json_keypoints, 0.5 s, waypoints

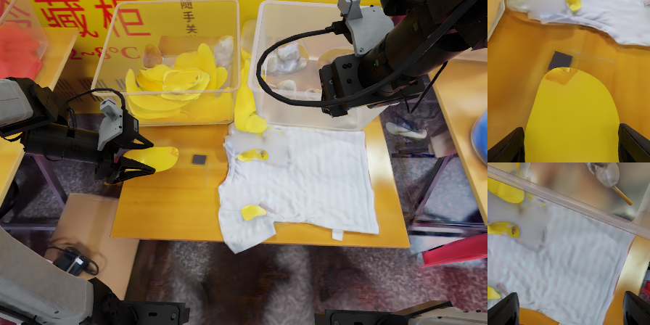R 328 -133 220, 34 10 -94, 28 -96 0, 71. L 302 227 63, 16 -76 -63, -96 -28 9, 62. Camera 48 9 551, 45 3 -89, 4 -100 -2
{"right": {"points": [287.5, -145.0, 331.9, 314.9, -89.4, 219.5, 340.9, -176.9, 219.6]}, "left": {"points": [282.9, 317.9, 138.4, 262.8, 215.1, 66.8, 341.3, 237.9, 59.2]}}

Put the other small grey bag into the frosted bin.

{"right": {"points": [287.5, -145.2, 331.9, 314.8, -89.1, 219.6, 341.1, -177.2, 219.6]}, "left": {"points": [324.6, 307.6, 258.4, 316.6, 204.8, 185.5, 388.6, 234.7, 177.5]}}
